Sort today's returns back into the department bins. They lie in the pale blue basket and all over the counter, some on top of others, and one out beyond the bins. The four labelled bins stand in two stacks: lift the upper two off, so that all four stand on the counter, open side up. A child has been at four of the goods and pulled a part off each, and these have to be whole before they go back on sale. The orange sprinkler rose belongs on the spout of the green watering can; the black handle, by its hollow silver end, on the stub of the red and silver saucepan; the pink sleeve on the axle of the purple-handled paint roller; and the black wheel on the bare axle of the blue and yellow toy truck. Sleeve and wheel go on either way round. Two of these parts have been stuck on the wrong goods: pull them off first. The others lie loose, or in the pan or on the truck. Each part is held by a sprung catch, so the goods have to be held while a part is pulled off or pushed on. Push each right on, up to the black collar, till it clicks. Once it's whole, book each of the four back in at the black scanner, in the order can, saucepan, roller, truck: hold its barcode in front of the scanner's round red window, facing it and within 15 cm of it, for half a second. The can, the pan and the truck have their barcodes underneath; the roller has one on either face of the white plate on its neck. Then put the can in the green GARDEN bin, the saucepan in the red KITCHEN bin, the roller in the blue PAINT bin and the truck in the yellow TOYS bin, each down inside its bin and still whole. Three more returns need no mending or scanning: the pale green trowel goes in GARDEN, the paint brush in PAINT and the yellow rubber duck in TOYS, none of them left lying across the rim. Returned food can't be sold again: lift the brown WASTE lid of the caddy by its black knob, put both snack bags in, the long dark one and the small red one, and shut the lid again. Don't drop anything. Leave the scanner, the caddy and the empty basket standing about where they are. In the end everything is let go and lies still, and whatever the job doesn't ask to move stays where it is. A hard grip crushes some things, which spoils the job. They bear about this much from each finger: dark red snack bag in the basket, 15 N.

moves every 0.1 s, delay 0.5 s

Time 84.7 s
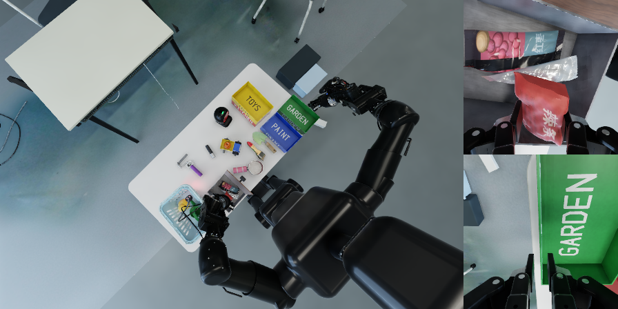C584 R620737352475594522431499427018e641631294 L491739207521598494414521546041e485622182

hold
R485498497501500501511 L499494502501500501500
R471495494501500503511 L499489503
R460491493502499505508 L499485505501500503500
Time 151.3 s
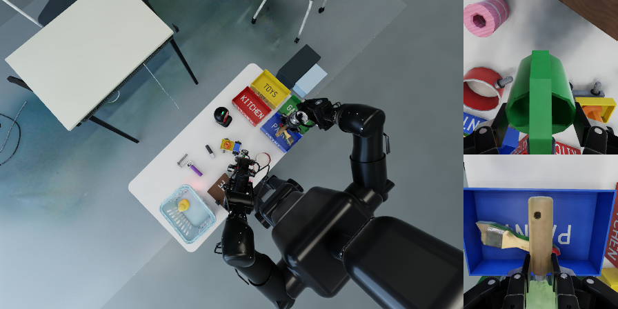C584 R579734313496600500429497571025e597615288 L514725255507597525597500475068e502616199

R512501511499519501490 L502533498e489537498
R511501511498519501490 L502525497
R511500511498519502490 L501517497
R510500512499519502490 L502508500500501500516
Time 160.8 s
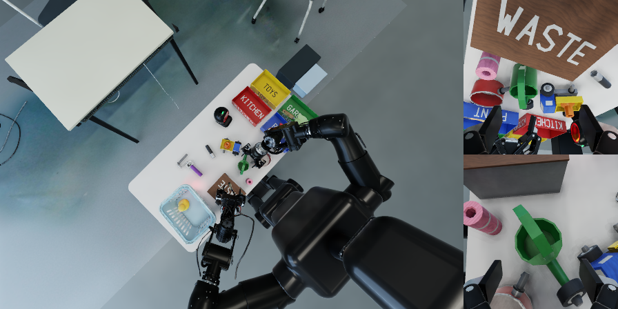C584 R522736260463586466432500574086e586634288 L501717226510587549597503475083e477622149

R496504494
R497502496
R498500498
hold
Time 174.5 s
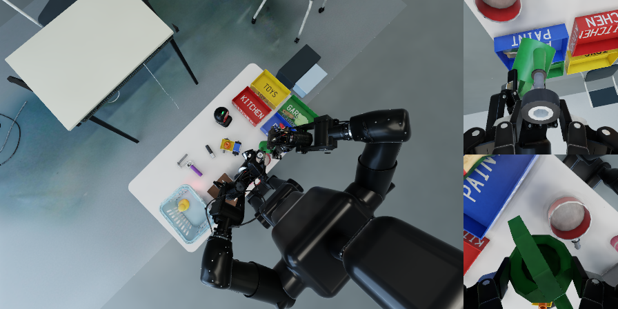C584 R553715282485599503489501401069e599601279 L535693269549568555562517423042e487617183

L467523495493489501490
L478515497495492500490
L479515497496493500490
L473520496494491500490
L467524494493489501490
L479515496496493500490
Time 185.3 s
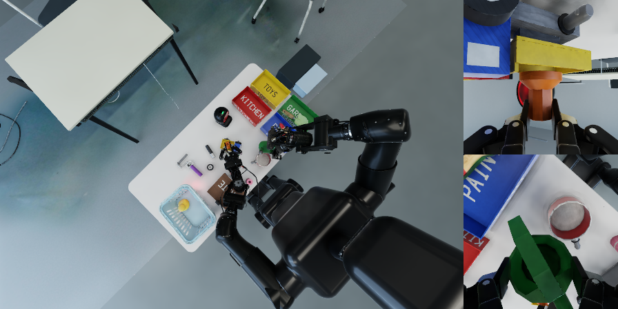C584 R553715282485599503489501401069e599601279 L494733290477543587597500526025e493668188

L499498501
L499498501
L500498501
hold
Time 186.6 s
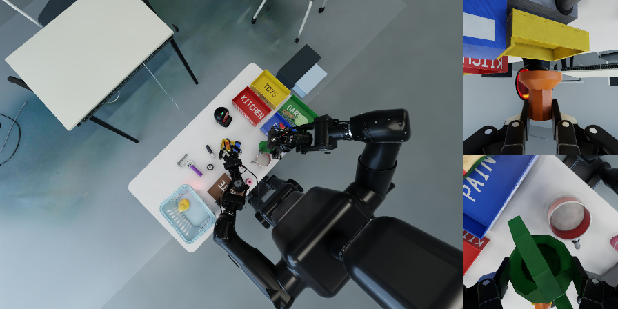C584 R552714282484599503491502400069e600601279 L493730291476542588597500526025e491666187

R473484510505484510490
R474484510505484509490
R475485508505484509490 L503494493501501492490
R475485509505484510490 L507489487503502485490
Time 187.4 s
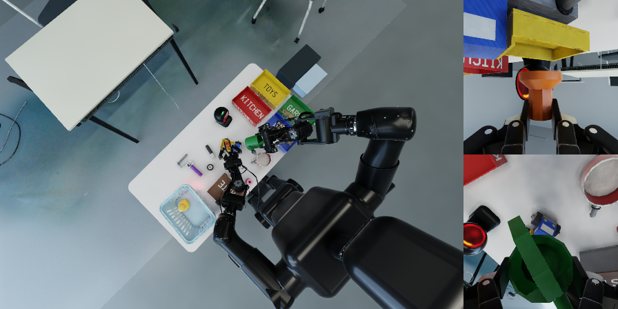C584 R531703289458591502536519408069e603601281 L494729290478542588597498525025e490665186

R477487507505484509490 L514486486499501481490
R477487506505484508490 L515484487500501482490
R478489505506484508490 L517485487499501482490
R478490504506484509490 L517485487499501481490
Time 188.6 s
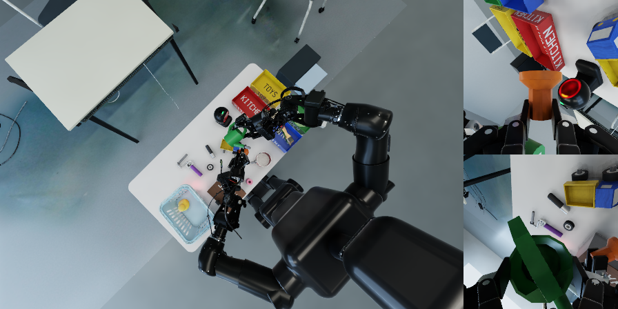C584 R503688293432571479572557460069e597611285 L513708276519542589567428520025e478659165

L516484495498502481490
L514483495498502482490
L513482497498502482490
Re505506505 L512483498498502481490
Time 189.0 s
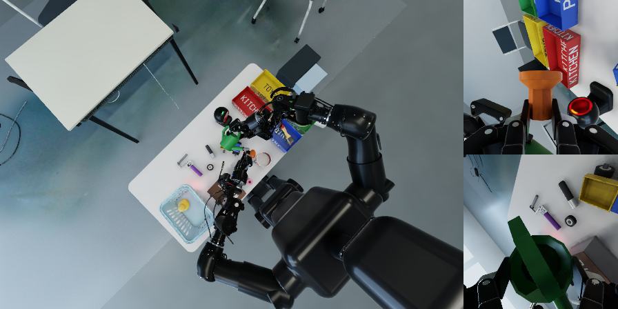C584 R497689289432567470573567483069e592617286 L520700273532536588545413520025e478659161

Re506506506 L510483500499502481490e503509498
L508483501499501481490
L505484503498501481490
L504484504498502481490
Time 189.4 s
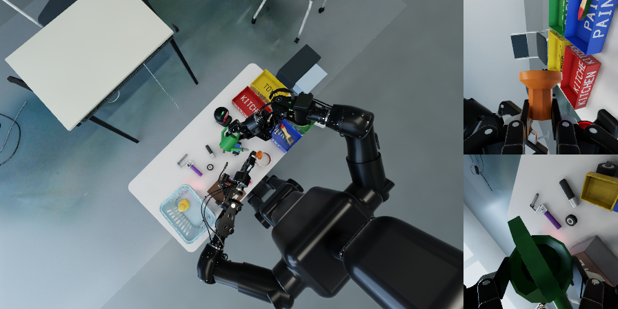C584 R497690288432566469572567483069e593618287 L527692271543528586521405521025e478661159

L499485506499502481490
L497488506499502483490
L496494505499500489490
L495499503499500494490
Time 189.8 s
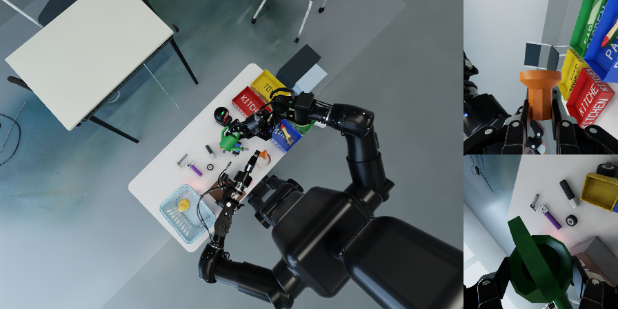C584 R497690289431566470572567483069e594619288 L530685271552517584495403523025e479663159

L493502502499500496490
L491502503500500497490
L493502503500500497490
L492502503499500496490
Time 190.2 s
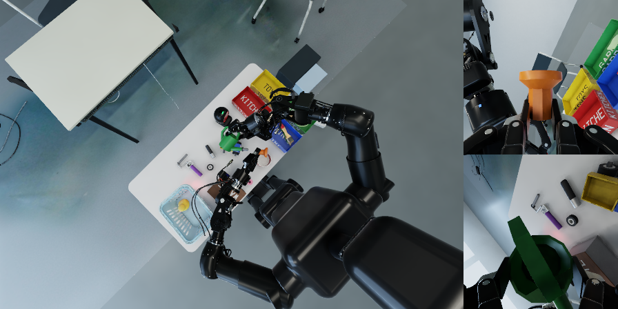C584 R497689288431566470572567483069e594619288 L530679273557505582473407524025e480665160

L492502502499500496490
L494502502
L498501501
Re502504503
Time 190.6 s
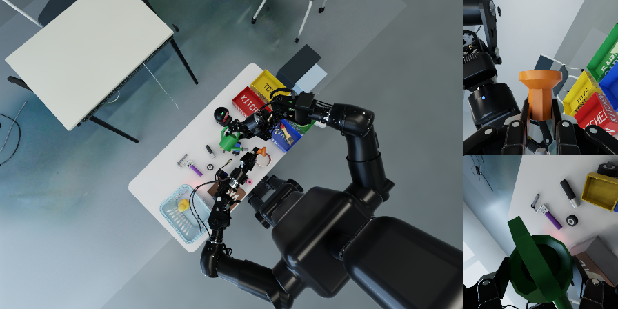C584 R497689289431566470572567483069e594620289 L528679274558503582469408525025e480666161

Re502504503
hold
hold
hold
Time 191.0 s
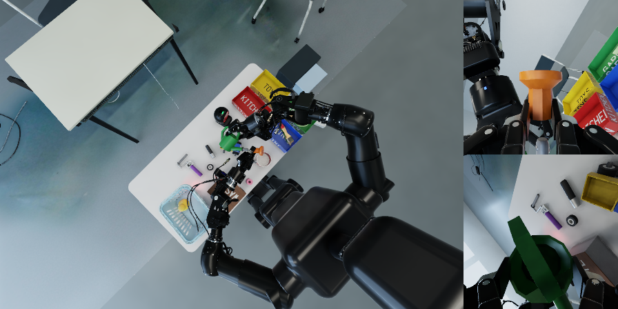C584 R497689289431566470572567483069e594620289 L525679275558501582465410526025e480666162

hold
L497501501
L495502501
L493503502
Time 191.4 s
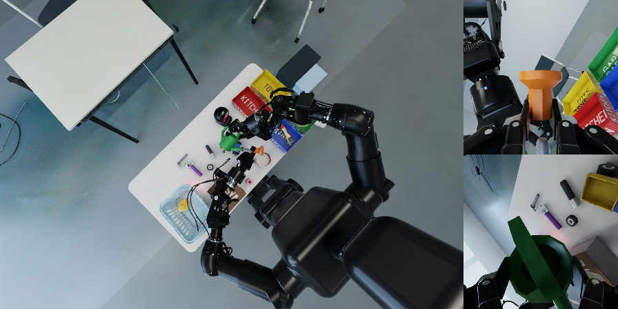C584 R497689289431566470572567483069e595620289 L525679275558501582465410526025e480666162

L494502502501501500490
L494502501
L494502501
L496501501
L496500501
L496500501
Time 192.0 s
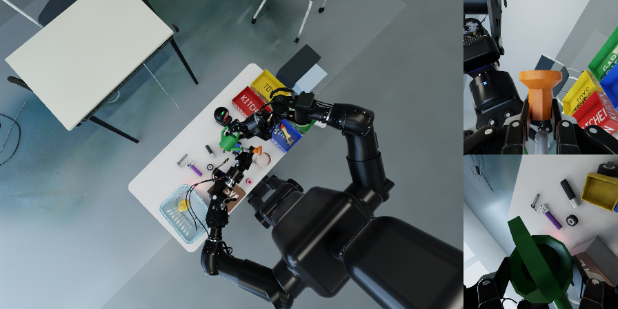C584 R497689288431566470572567483069e595620289 L523680275558501581465410526025e480666162

L495501502
L496501501
L496501501
L495501501
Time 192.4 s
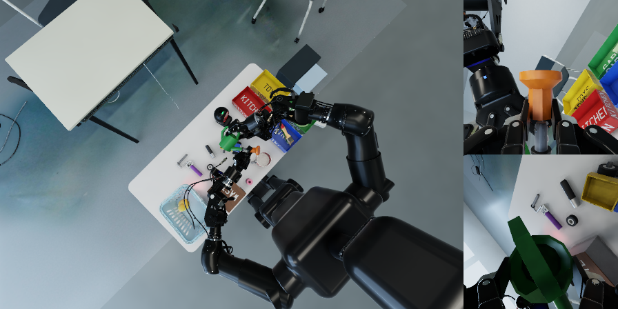C584 R497689289431566470572567483069e595620289 L521681275558500581465410526025e481667163

L495501501
L495501501
L495501502502498500490
L494502503505497500490
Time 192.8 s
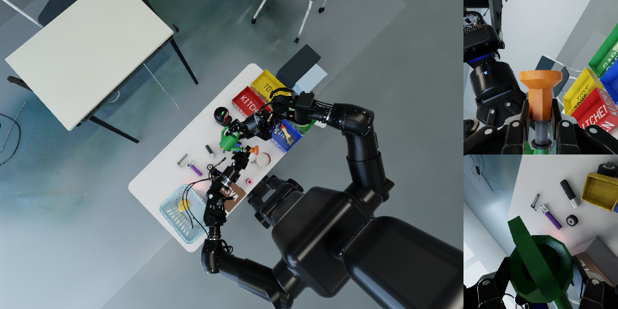C584 R497689289431566470572567483069e595620289 L520682276558500581465410525025e481667163

L494503503506497499490
L494502502506497498490
L495502501506496498490
L494502501506496498490
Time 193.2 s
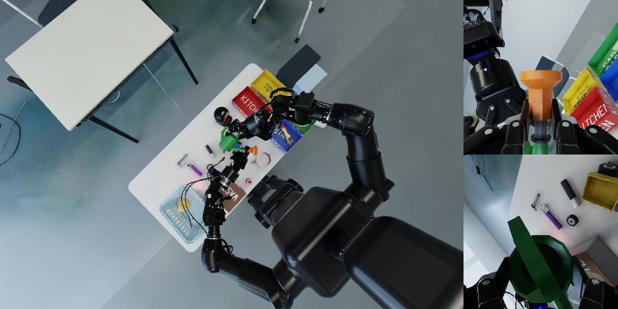C584 R497689289431566470572567483069e595620289 L518682276559500581465410525025e481667163

L495502501506497499490
L495502501506497499490
L495502501506497499490
L495502501506497498490
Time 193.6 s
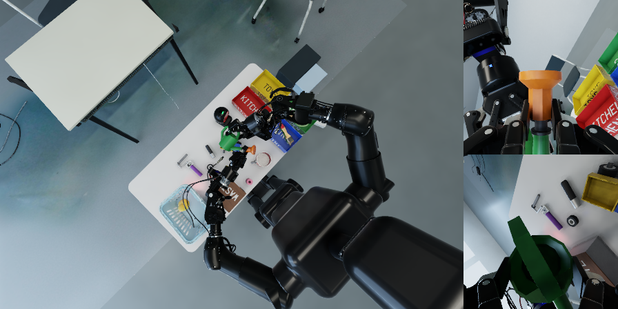C584 R497689289431566470572567483069e595620289 L517683276556492583464408516025e483671164

L495502501506497498490
L495502501505497499490
L494503501505496499490
L492503501506496499490
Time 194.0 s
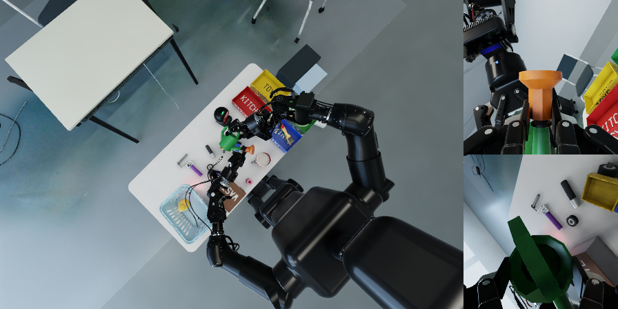C584 R497689289431566470572567483069e595620289 L515683276552484584462408506025e486675164

L493503501503497499490
L494503502
L500500500500500500490
hold
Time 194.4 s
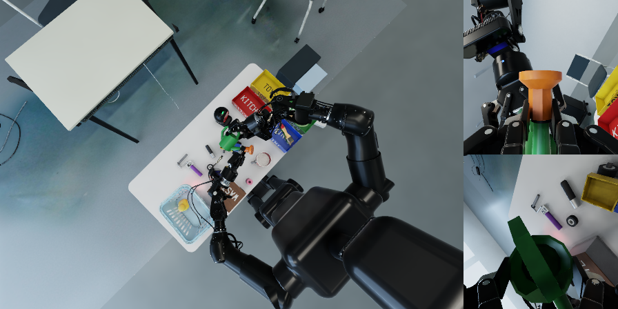C584 R497689289431566470572567483069e595620289 L514683276550476583460408497025e488679165

hold
hold
L499500500500500500522
L499500500500500500522
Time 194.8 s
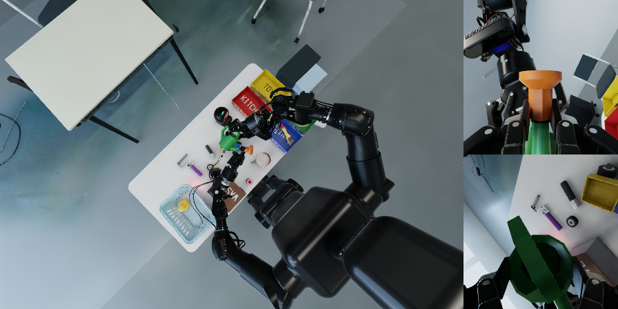C584 R497689289431566470572567483069e595621289 L514684276548472583459409492025e490681166

L499500500500500500519
hold
hold
hold
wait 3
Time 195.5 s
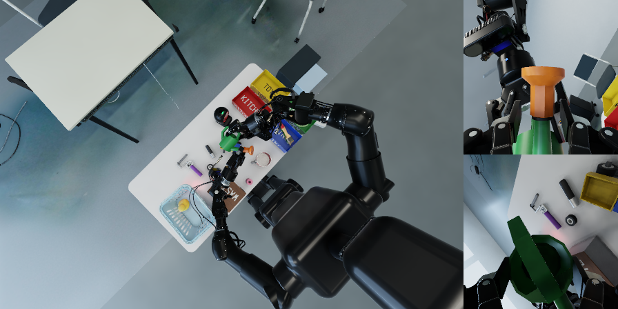C584 R497690288432566469572567483069e595621289 L513684276548472583459409492045e490681166

L493505488
L485509476
L487510481
R503507505496506500490 L487511491496500507500
R506515509491513501490 L485514495494501513500e493493493
R510520511489516501490 L479517496492500517500e491489494
R511520511488516501490 L480520498491499517500
R511520510488516501490 L481521500491499519500
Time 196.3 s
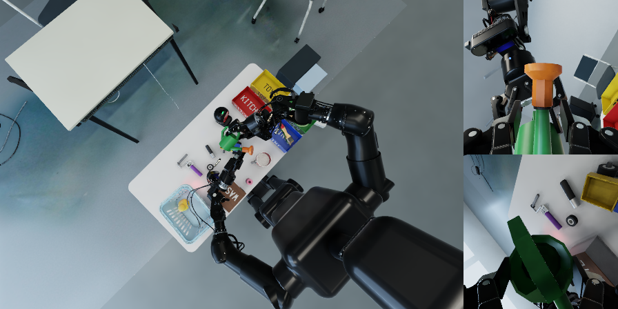C584 R497689289431566470572567483069e595621290 L510685271548471583459409492045e489680163

R511520510489516500490 L482520501492499519500
R511519509489516500490 L482520501492499519500
R510518509489516501490 L483522501491499518500
R511519508489515501490 L483521501491499518500
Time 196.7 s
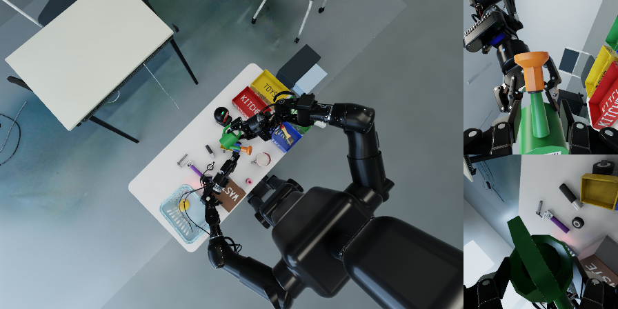C584 R498694292425561475566566463069e598623292 L505692269553488584476403501045e486677160

R511519508489515501490 L484521502492499519500e492482504
R511519508489516501490 L484521502492499519500e493483506
R511519507489516501490 L484520502492500519500
R511519506490516501490 L484520502492500518500
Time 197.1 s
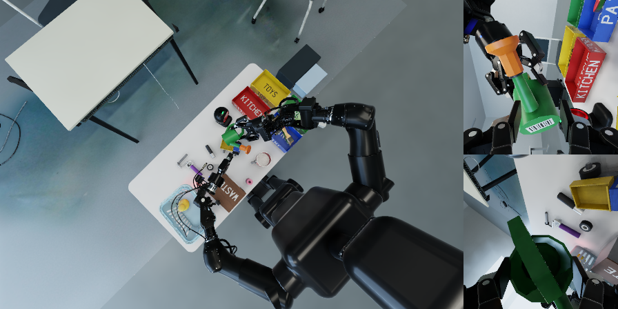C584 R501701296419556484553559439069e603627294 L498701270551513585502401514045e483672160

R511519507490516501490 L485521503492500518500
R511519506489516501490e509518503 L486521503492500518500
R512519507489516501490e509518503 L487521504492500518500
R513520506490517501490 L487522503492500518500
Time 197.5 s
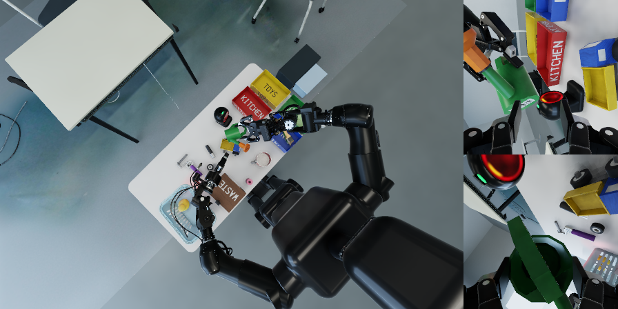C584 R505708301415553495536549421069e606632296 L492711270544536582527407526045e480666162

R512520506490517501490 L488521504492500518500
R511519504490516501490 L487522504492500518500
R511519503490515501490 L488522504493501518500
R510518503490515501490 L487523503492500518500
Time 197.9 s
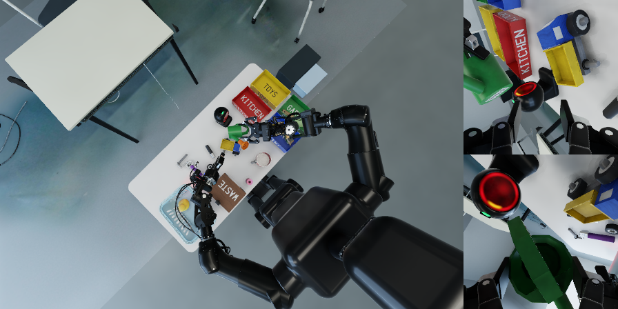C584 R509714304414551508514538408069e609638297 L485720271530556577550422538045e479663165

R510518503490516501490 L486523503492500517500
R509517502491515501490 L488522505493500517500
R508516500492513501490 L489521504494500515500
R506512500494509501490 L495516504496501510500
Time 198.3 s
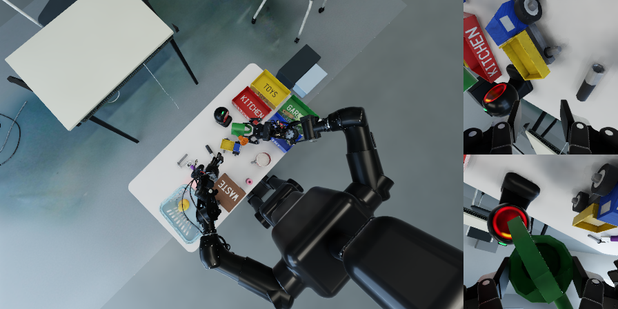C584 R513722308417551522490525404069e610644297 L478730272513571569567443546045e480662170

R505509499495507501490 L495513504497500507500
R504506501497506501490 L496512504498500505500
R503505500497505501490 L498510503498500504500
R502505499497504501490 L499509502499500503500
